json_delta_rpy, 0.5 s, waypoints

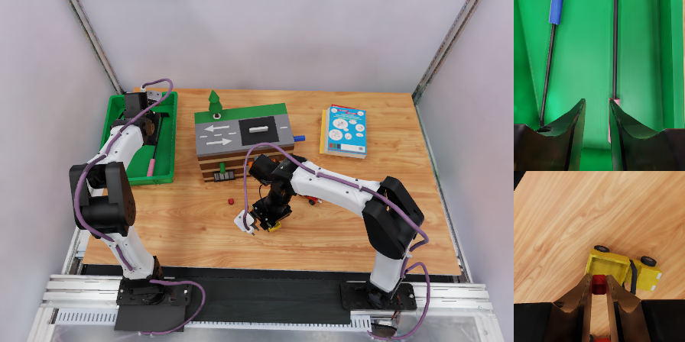R 188 -13 76, -27 30 -91, 74 67 0, 15. L 452 386 115, 63 21 -75, 0 -96 -28, 20. Camera -164 19 960, 51 1 -86, 2 -100 0

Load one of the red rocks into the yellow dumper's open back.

{"right": {"position": {"x": -0.2, "y": -1.8, "z": -12.5}, "rotation": {"roll": -0.4, "pitch": -0.1, "yaw": -0.1}, "grip": 0.00}, "left": {"position": {"x": -0.3, "y": 0.2, "z": -0.5}, "rotation": {"roll": 0.4, "pitch": -0.2, "yaw": 0.4}, "grip": 0.23}}
